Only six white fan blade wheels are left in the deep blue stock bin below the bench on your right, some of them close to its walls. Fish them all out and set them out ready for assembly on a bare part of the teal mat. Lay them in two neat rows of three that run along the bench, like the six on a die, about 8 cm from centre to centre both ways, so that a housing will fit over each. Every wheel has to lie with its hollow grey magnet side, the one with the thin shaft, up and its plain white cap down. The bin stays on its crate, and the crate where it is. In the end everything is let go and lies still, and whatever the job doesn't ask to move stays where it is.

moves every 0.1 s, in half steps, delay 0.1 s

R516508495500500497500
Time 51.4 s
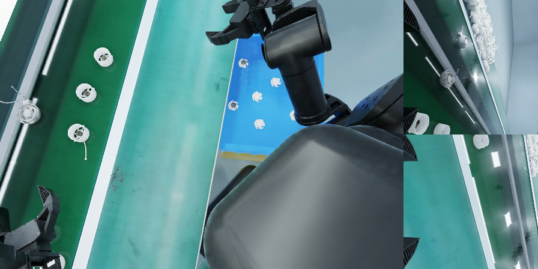C577 R504663372430561537549504587094e579654282 L388658252451528582586501551095e495653168

R530516490
R559532482500500493500
R579544472499502491500e573492457
R598560461497508490500e582488433
R613566458496512488500
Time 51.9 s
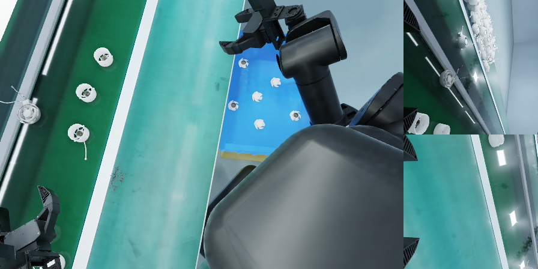C577 R517670367433564537550502587094e588653274 L388658252451528582586501551095e495653168

R610576450492514489500
R608578451492518489500
R603580448489522488500e552466418
R602582446488524487500e569454435
R599574443485526483500
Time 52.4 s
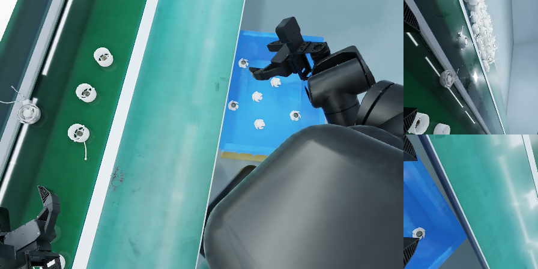C577 R543690355446573542564502577094e601647253 L388658252451528582586501551095e495653168

R595564441484528482500
R574546449485524483500
R561534455487520485500
R536518471491514491500
R526512481494510492500
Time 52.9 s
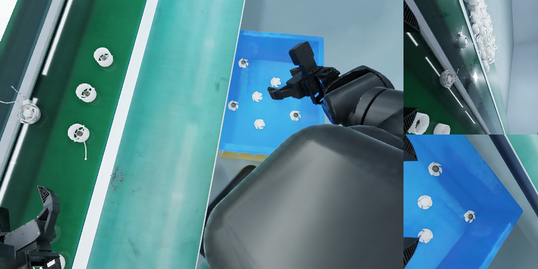C577 R563703343466584542579501561094e610639243 L388658252451528582586501551095e495653168

R511504492498504497500
R502500496e510494503
hold
hold
hold
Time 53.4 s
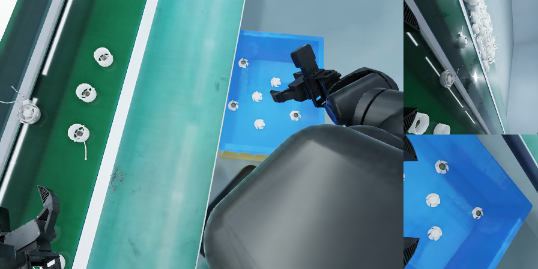C577 R565704341469586542581500559094e612638244 L388658252451528582586501551095e495653168

hold
R494512505498492497500
R483524507496482495500
R459554505496470498500
R440578502497462500500e540494579
R425600485500462503500e525498568
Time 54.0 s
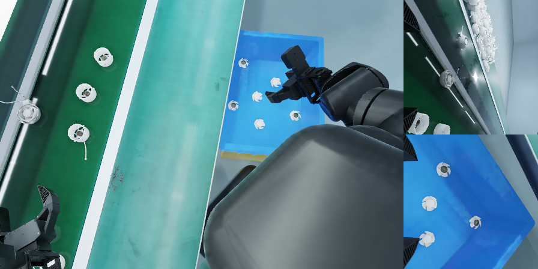C577 R559711343465587535570499571094e616638252 L388658252451528582586501551095e495653168

R420610474502466506500
R420614462501474509500
R425606468504476509500
R445592483502484506468e471524541
R462578498501492502468e467524544
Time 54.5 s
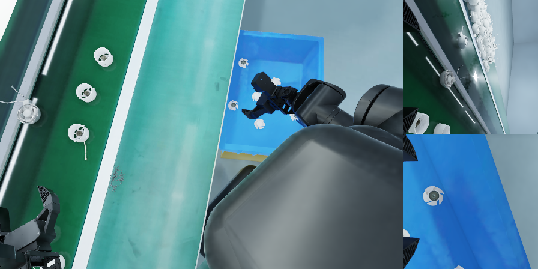C577 R540737337451582528549500587092e615641263 L388658252451528582586501551095e495653168

R477552506500496500472
R484534502498498501486
R491514504
R494504499
R494500499
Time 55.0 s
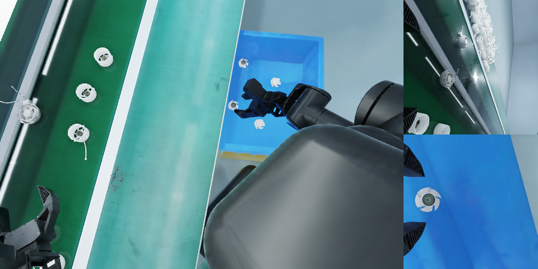C577 R536747338449582527547500588062e610645269 L388658252451528582586501551095e495653168

R496500498
R496500498
R496500498
R496500498
R496500498
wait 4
R495514504
R489526508
R485536511
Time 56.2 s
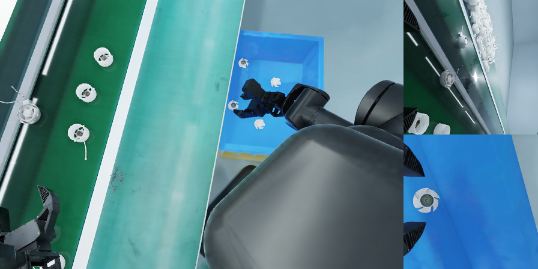C577 R535749339449582527547500589062e609646270 L388658252451528582586501551095e495653168

R484540512
R486534508
R489524505e487504527
R494516505e498500524
R499512506
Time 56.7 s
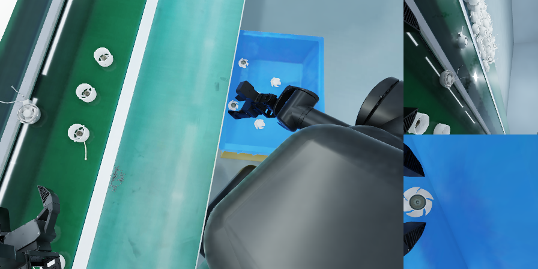C577 R531757340449582526547501588062e603648275 L388658252451528582586501551095e495653168

R501506504502500499493
R501504504502500499493
R500502503500500500486
R500500503500500500486
R501500502500500500486
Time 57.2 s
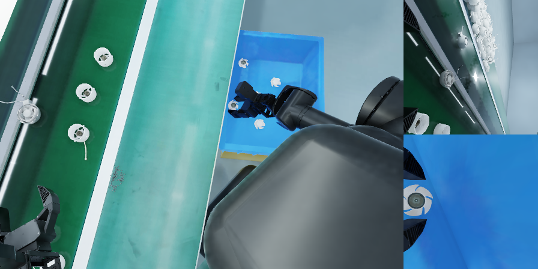C577 R531758341449582527546500589051e602649277 L388658252451528582586501551095e495653168

R501500502500500500486
R501500502500500500486
R501500502500500500486
R501500502500500500486
R503500500500500500493
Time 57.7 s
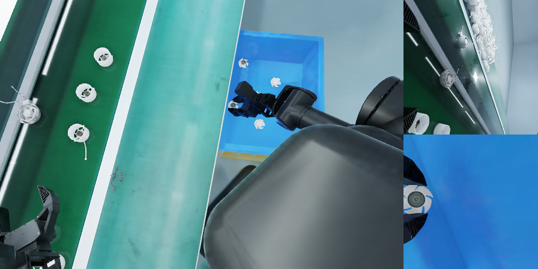C577 R530758341449582526546500589038e602648277 L388658252451528582586501551095e495653168

R508486497500500500493
R514470495500500500493
R526440491500498503490
R532416486500494503490
R532390489498492501490
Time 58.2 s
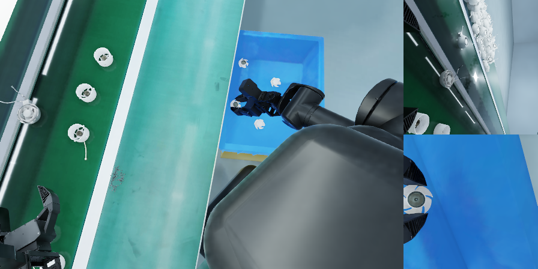C577 R533749339448581525545502589038e609645274 L388658252451528582586501551095e495653168

R526372491498490501490
R516360498500486503490
R509362496500484503490
R499362498501484502490
R493362497503484500490
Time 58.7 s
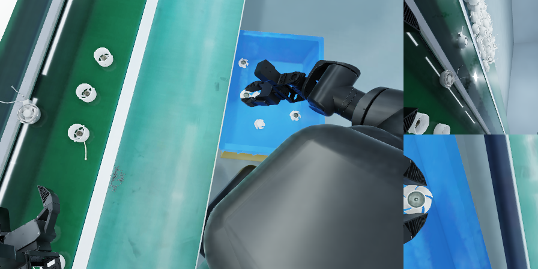C577 R538716337444581517535505594038e626632274 L388658252451528582586501551095e495653168

R476364498504482502490e519478519
R459370495504482502490e504492529
R426386494506480505490
R402398494509478509490
R386426489506478508490
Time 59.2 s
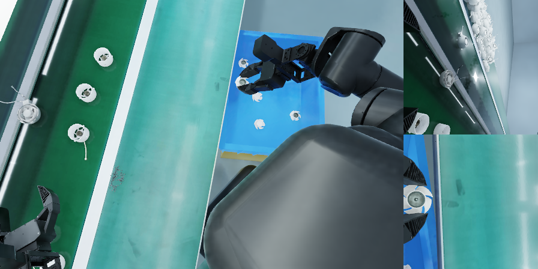C577 R527685335440580509519503598038e627628284 L388658252451528582586501551095e495653168

R372444487504476509490
R366462486505478506490
R365474487505480504490
R374494483503480500490
R387510483505482496490
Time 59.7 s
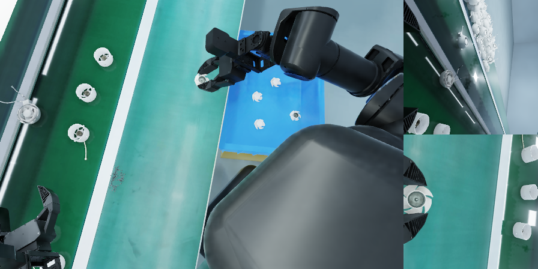C577 R494675331436576499500501600038e607636306 L388658252451528582586501551095e495653168

R419538487504486492490
R443556490502490489490
R474558494500494490490
R488546497501496494490
R498532501
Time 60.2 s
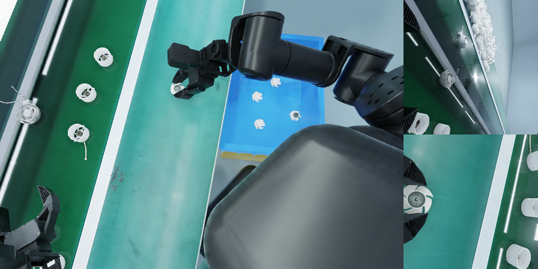C577 R478686328441581494490500599037e590638315 L388658252451528582586501551095e495653168

R501520502500500497490
R500508503
hold
hold
hold
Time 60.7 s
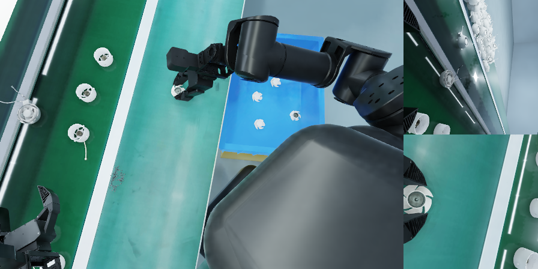C577 R479689329443582494489500599037e589638315 L388658252451528582586501551095e495653168

R500500500502500499526
R500498500502500499526
R500478500501504504520
R500462500501506509508
R506438501500516517500
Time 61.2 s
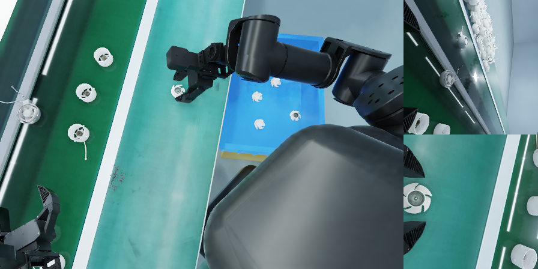C577 R478686329441581496491498600061e590639313 L388658252451528582586501551095e495653168

R512422503502524523500
R531436509501538529500
R548456515500550530500
R569488514496558525500
R579504517495562521500
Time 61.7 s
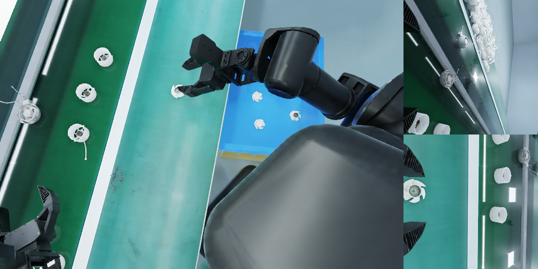C577 R485672333427565520525498597062e598647290 L388658252451528582586501551095e495653168

R593520512490562517500
R596520509488562514500e525478341
R603526509485564511500e510466357
R603524509485564511500
R605532505483564507500
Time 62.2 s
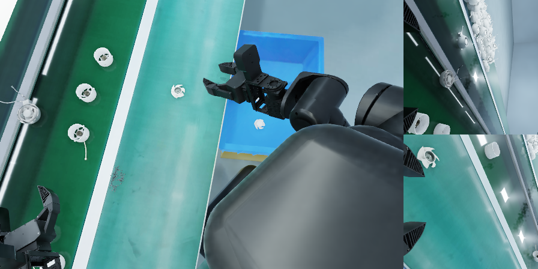C577 R508675337440558556574512566062e604645250 L388658252451528582586501551095e495653168

R607536504482562506500e549454462
R609546500481562504500e544460473
R606552497480560502500
R600560492478560504500
R599564493479562505500e514488495
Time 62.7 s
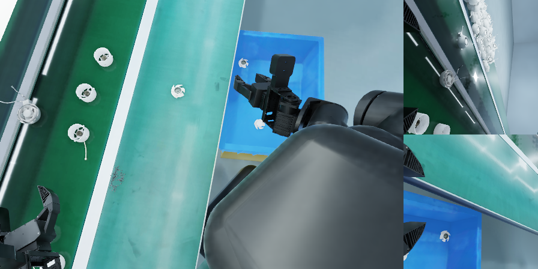C577 R535685339475566571596524511062e611636238 L388658252451528582586501551095e495653168

R595576488480560502500e509498506
R591582486481558501500
R585586485481560501500
R586588482480562502500e483526525
R581590483481562501500e481530536
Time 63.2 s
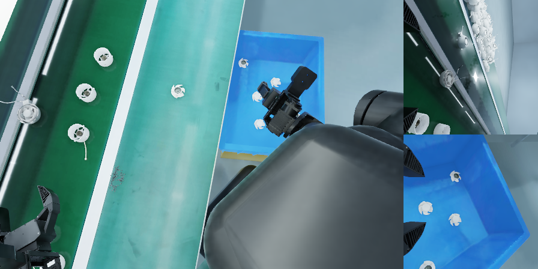C577 R561705335513578561584524451062e609637238 L388658252451528582586501551095e495653168

R581590483483562497500
R578592481483560497500
R578594481483562497500e462538550
R575594485484560495500e457540561
R569592489484556492500
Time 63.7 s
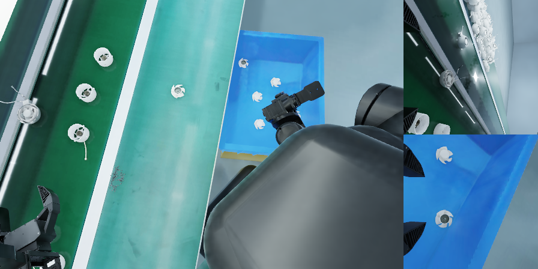C577 R582730329542586530543511410062e600646248 L388658252451528582586501551095e495653168

R555578494487544492500
R541566495490534493500e462522560
R526544498494522495500e485512551
R516524505498510497500
R508510504
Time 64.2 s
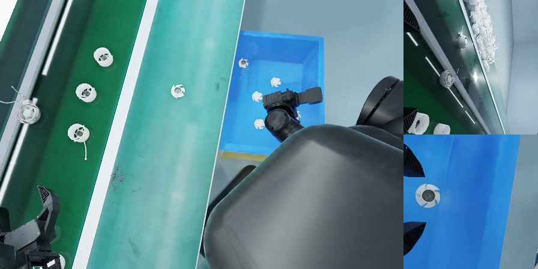C577 R593746327553585507512500401062e590652261 L388658252451528582586501551095e495653168

R504502502
R502498503
R502498503
R502498503
hold
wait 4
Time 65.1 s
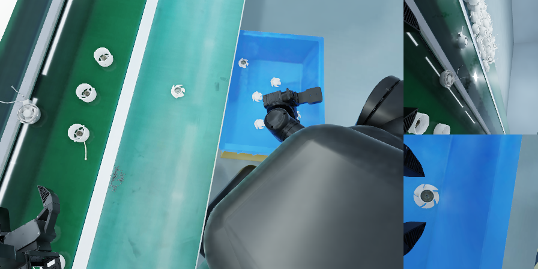C577 R594747328553585506511500401062e590652263 L388658252451528582586501551095e495653168

hold
R504514505
R507526507
R510536507
R513540508e499502540
R511532505e508500541
R510520507
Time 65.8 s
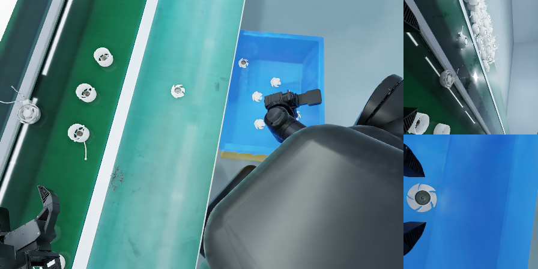C577 R597755329552585506510500401062e589653267 L388658252451528582586501551095e495653168

R501516502
R503512500
R500508500498500501493e511498522
R500506500498500501493e515496524
R499500506500498497486
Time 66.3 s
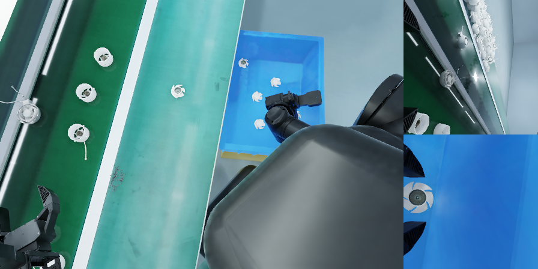C577 R598758329552585505510500400059e590653272 L388658252451528582586501551095e495653168

R494502499500500500486
R497502500500500500486
R497500500500498500486
R497500500500498500486
R496502498498500501486
